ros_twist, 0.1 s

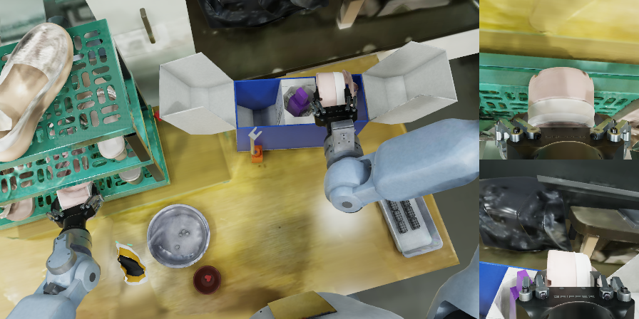R 536 -248 268, 86 -25 -45, -19 -96 19, 58. L 494 430 98, 79 9 -61, -12 99 0, 94. Camera 170 71 1178, 26 -7 -96, -26 -97 0

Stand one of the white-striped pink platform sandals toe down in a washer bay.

right_twist: {linear: {x: 0.004, y: 0.001, z: -0.002}, angular: {x: 0.00, y: -0.03, z: 0.00}}
right_gripper: {position: 0.074}
left_twist: {linear: {x: -0.002, y: 0.006, z: -0.001}, angular: {x: 0.00, y: 0.00, z: 0.00}}
left_gripper: {position: 0.052}
